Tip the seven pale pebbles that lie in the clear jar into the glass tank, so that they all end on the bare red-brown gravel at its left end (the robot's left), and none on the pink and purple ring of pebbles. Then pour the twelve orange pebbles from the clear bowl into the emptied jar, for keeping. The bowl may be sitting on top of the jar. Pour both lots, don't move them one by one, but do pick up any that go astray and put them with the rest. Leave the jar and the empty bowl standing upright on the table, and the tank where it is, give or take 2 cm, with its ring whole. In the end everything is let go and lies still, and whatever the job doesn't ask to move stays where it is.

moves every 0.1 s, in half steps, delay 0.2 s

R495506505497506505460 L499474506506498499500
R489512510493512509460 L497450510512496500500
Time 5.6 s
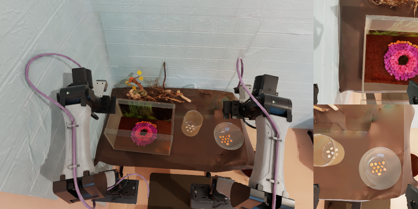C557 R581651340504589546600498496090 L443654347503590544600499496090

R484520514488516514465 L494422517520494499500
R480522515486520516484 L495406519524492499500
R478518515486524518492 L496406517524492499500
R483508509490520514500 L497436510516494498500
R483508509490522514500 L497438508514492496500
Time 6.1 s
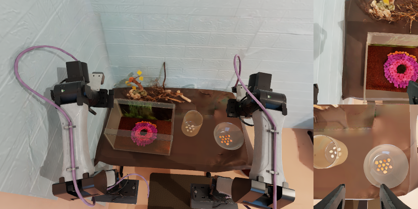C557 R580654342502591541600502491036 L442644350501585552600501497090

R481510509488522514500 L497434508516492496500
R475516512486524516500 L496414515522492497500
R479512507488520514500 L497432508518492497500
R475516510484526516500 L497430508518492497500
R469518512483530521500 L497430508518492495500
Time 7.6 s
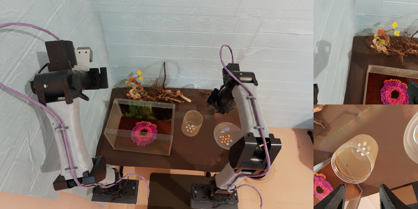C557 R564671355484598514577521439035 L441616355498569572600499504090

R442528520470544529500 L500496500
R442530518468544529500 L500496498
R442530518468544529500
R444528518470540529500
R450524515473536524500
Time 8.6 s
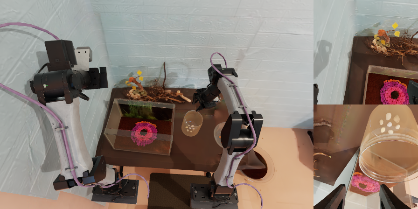C557 R548683364461592499537515408035 L441616355497569572600499505090

R478516501491508507500
R478520499489508508500
R479526495487506508500
R481528493485506508500
R484522490487504506500
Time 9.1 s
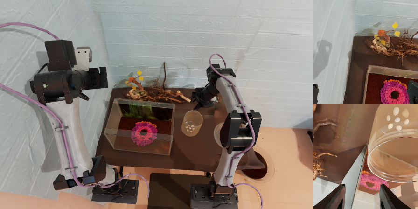C557 R546684367458591501531515406035 L441616355497569572600499505090

R486516490489502506500
R488512490490502503500
R488510488490500503500
R488510488488500504500
R490512485488500504500
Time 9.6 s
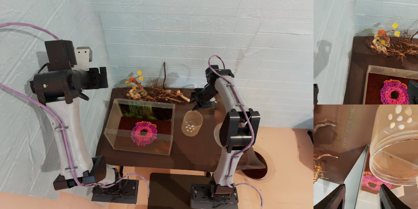C557 R545686367456590501529514405035 L441616355497569572600499505090

R492510487490500503500
R494504489492500503500
R496500488
R499500492
R499500496
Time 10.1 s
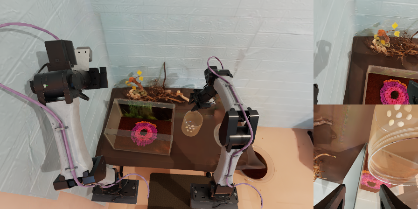C557 R544687366455589498529512405035 L441616355498569572600499505090

hold
hold
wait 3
R496516501
R490534499
R486554500
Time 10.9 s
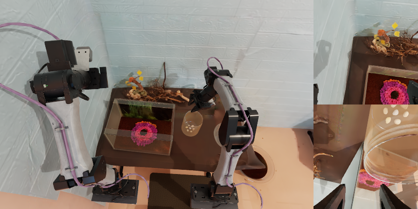C557 R543687365455589496529510405035 L441616355498569572600499505090

R485558506
R488548514510502499500
R491538520510502501500
R495522521510502501500
R499510520510502499500
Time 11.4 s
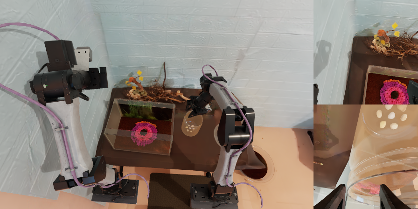C557 R541698363455589492529506405035 L441616355498569572600499505090

R498504514508502499500
R499504508
R501504506504500499495
R501502506504500499495
R501500506504500499494
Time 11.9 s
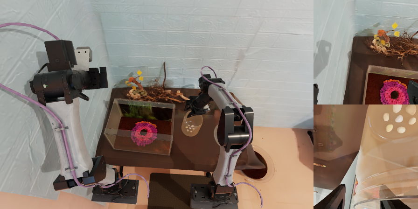C557 R540700364455589495529509405034 L441616355498569572600499505090

R503500504504500499494
R502498502502500500494
R502498502502500500494
R502496502502500500494
R502496502502500500494
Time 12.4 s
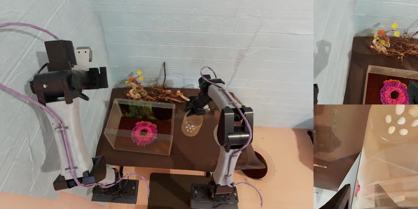C557 R540700365455589496529510405023 L441616355498569572600499505090

R502496502500500500494
R502496500500500500494
R502496500500500500494
R500496500500500500495
R500496500500500500495
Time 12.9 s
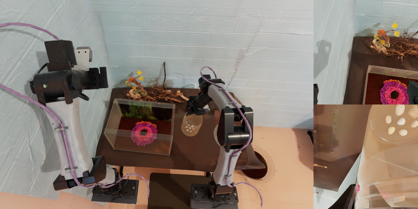C557 R540700365455589496529510405013 L441616355498569572600499505090

R500496500500500500495
R500496500500500500495
R500496500500500500495
R500496500500500500495
R500476500500500500507
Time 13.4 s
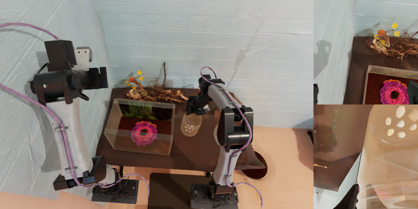C557 R540700365455589496529510405008 L441616355498569572600499505090

R500456500
R500430502
R502414498
R501436492
R502466486
R501492480494500499500
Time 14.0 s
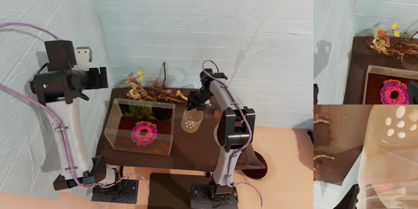C557 R540690367454589498528513405008 L441616355498569572600499505090

R500496486
R501496492
R501496494
R501496494
R499496496
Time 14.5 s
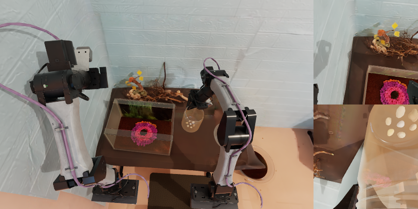C557 R540688366455589496529510405008 L441616355498569572600499505090

R501498496
hold
hold
hold
hold
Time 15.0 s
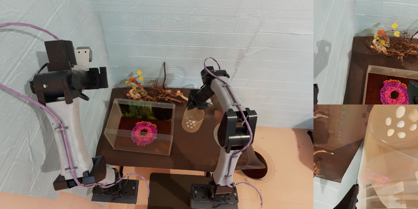C557 R540687365455589496529511405008 L441616355498569572600499505090

hold
R494484503508496497500
R491468505515494494500
R485440508529488490500
R477418511540484486500
R474402516548480483500
R473396524554480482500
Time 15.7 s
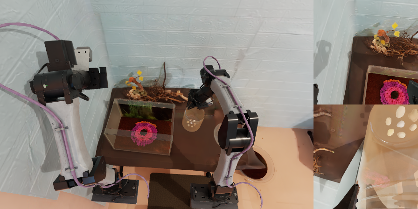C557 R539683364458591500532515406008 L441616355498569572600499505090

R474398528558480482500
R474404528556480482500
R472404528558482482500
R466400533560482481500
R456398531564482481500
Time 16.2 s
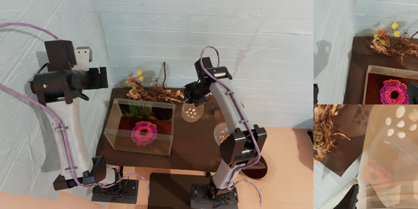C557 R533665363466592520545535418008 L441616355498569572600499505090

R448396532566482482500
R432400530566482484500
R419402530567484486500
R410422531561486491500
R408438535556490494500
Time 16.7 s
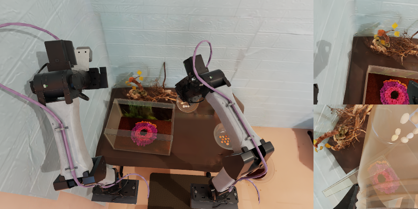C557 R524652362471587541559550437008 L441616355498569572600499505090

R408452535550492499500
R432464536540498500500
R430468536539498503500
R422468535541498504500
R406470532543496504500
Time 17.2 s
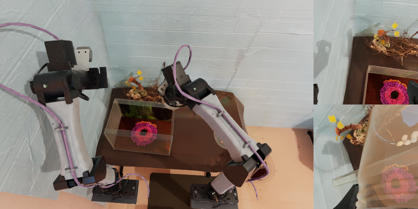C557 R506645360470576558570559459008 L441616355498569572600499505090

R419472530537498505500
R418472532537500507500
R414482535537500505500
R399490531537498503500
R413492527531498504500
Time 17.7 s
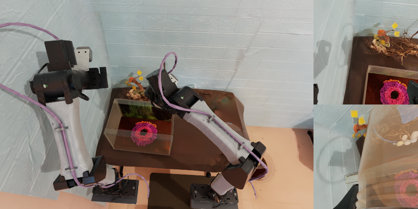C557 R495643359467567567571564471008 L441616355498569572600499505090

R413490527533498505500
R413486525537500507500
R398486521539498506500
R412488519533498507500
R414490518535500507500
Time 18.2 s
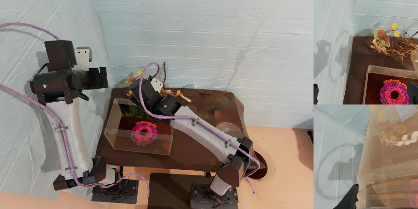C557 R479644359465557574573566484008 L441616355498569572600499505090

R413488516537500507500
R399488513540500508500
R413488511533498507500
R415490510536500509500
R414486508540500510500
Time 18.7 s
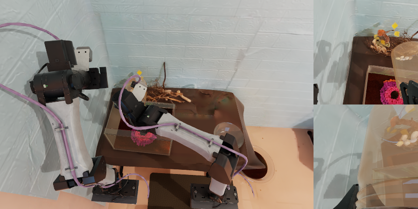C557 R463646357461546580574567498008 L441616355498569572600499505090

R404488504544500512500
R417492502536500509500
R419492501540500510500
R428486504544500512500
R438482507542502514500
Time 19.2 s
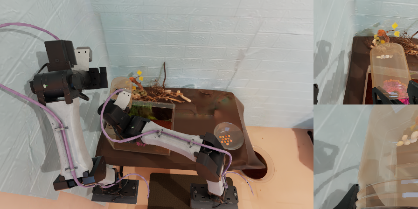C557 R448649354457532585574566512008 L441616355498569572600499505090

R455484496542502514500
R475478492544502514500
R486472490545502516500
R488468490545502516500
R489464492541502518500
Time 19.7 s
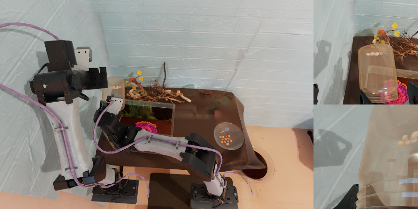C557 R441651353455515588574562527008 L441616355498569572600499505090

R488470490539502517500
R490476487535502515500
R492482485532502514500
R494484485532502514500
R494488485532500512500
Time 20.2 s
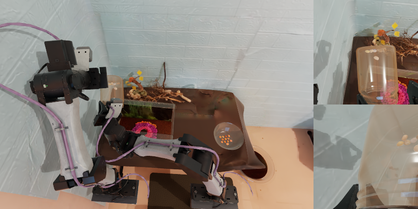C557 R440649351455496589572557539008 L441616355498569572600499505090

R496490484532500512500
R495490482532500512500
R495490480532498512500
R495492477534498511500
R495492477534496511500
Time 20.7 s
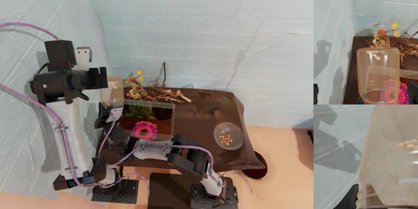C557 R441649350456482588572552546008 L441616355498569572600499505090

R494494475534496511500
R496494474534496509500
R496496472534496509500
R497496476525494508500
R497496480519494507500
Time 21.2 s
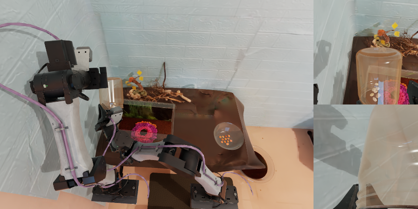C557 R440649348457469585571546553008 L441616355498569572600499505090

R497496482513494508500
R496498484511496506500
R494502487509496505500
R492506487509496505500
R492506489507496503500
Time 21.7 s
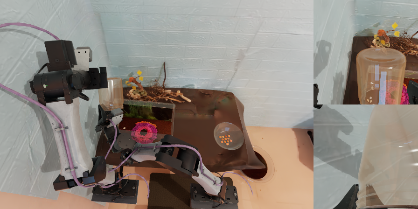C557 R441648346457462582570543557008 L441616355498569572600499505090

R495502493505496503500
R499492496505498505500
R504488497
R502494500
hold
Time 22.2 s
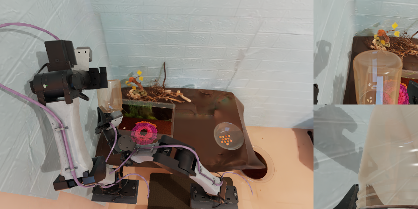C557 R440649345456459580568542559008 L441616355498569572600499505090

hold
hold
hold
hold
hold
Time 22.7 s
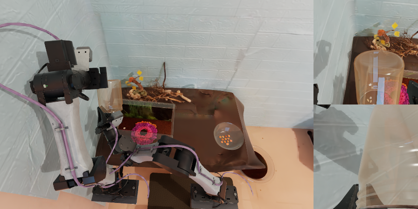C557 R440649345456458580568543560008 L441616355498569572600499505090

hold
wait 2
R499500508490500497500
R500496512481500497500
R522486529465502499500
R548464542454504505500
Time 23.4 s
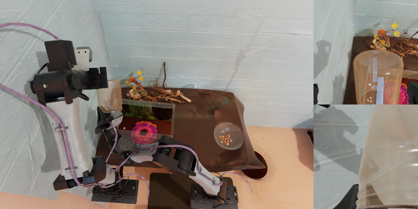C557 R439650345455460580568542559008 L441616355498569572600499505090

R579442545453508509500
R598444551453510511500
R594472551454510507500
R591500545454510501500
R588512538453508499500
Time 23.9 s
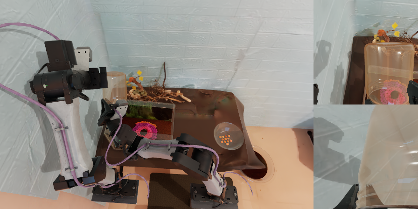C557 R447641351456477587567556548008 L441616355498569572600499505090

R591510531455508498500
R599500526458508502500
R604496521458508504500
R603500515458506504500
R603504512456508504500
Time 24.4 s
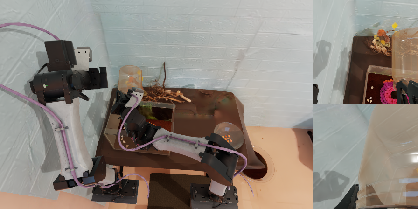C557 R462638359461499592569567530008 L441616355498569572600499505090

R604504509456508504500
R600500506458508506500
R604494503459508508500
R605492499459510510500
R598492496463510509500
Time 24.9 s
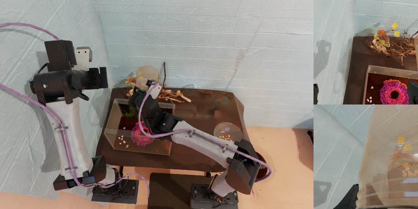C557 R480639363465523591569572509008 L441616355498569572600499505090

R598498494461510510500
R600504494459510510500
R592506493463510509500
R593508489463512509500
R593510485461512512500
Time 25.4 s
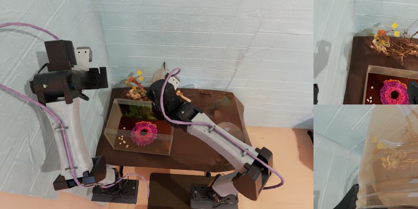C557 R497640365469543585566574487008 L441616355498569572600499505090

R583506484467510511500
R585510484465512511500
R584516480461510512500
R572512482467510511500
R570524478463510511500
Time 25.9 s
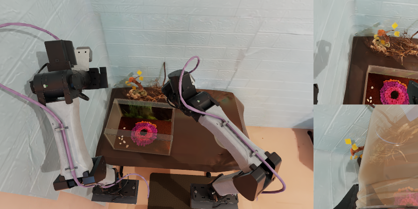C557 R513644366472561574561571465007 L441616355498569572600499505090

R565542474457510512500
R549538479465508509500
R551548476463510509500
R546556471457510512500
R548566467452510515500
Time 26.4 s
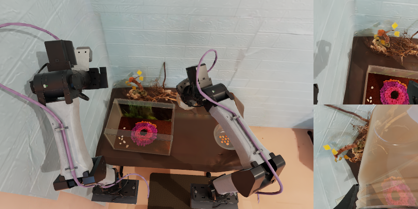C557 R526650365472575560554564445007 L441616355498569572600499505090

R554574466447514514500
R545578459446512516500
R538580454446512516500
R535584450446512518500
R535590447444512516500
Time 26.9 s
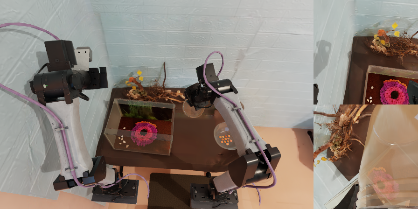C557 R535663362468587539544550425007 L441616355498569572600499505090

R523570452455508512500
R521570452457508512500
R521572449455508512500
R521566452461508510500
R519572453461508510500
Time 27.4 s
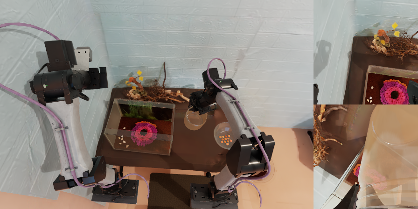C557 R540676357461591517535532412007 L441616355498569572600499505090

R516568453465506509500
R516566457469506509500
R513552466475504508500
R508544473482502505500
R505536477488502504500
